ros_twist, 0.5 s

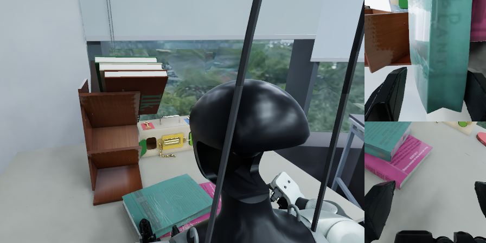R 242 -216 107, 88 36 -32, 45 -84 28, 81. L 268 114 45, 99 6 -16, -16 -1 -99, 49. Camera -176 130 541, 89 -24 -38, -26 -97 0

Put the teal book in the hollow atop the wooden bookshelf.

right_twist: {linear: {x: 0.000, y: 0.000, z: 0.000}, angular: {x: 0.00, y: 0.00, z: 0.00}}
right_gripper: {position: 0.081}
left_twist: {linear: {x: 0.010, y: -0.001, z: 0.000}, angular: {x: 0.00, y: 0.00, z: -0.36}}
left_gripper: {position: 0.050}
